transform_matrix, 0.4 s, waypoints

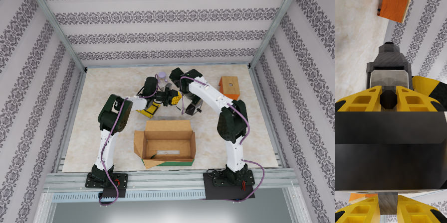R 378 -143 154, 29 -35 -89, 71 71 -5, 15. L 409 -64 111, -2 -98 -18, 26 -18 95, 14. Camera -151 2 956, 49 0 -87, -2 -100 -1
right matrix: -0.647 0.707 0.287 0.378 0.616 0.706 -0.350 -0.143 -0.450 -0.049 -0.892 0.154; gripper: 0.015
left matrix: 0.966 0.258 -0.020 0.409 0.028 -0.182 -0.983 -0.064 -0.258 0.949 -0.183 0.111; gripper: 0.014

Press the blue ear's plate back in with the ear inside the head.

right matrix: -0.646 0.707 0.288 0.378 0.616 0.705 -0.351 -0.143 -0.451 -0.049 -0.891 0.155; gripper: 0.000
left matrix: 0.962 0.268 -0.046 0.411 0.009 -0.202 -0.979 -0.078 -0.271 0.942 -0.197 0.107; gripper: 0.000
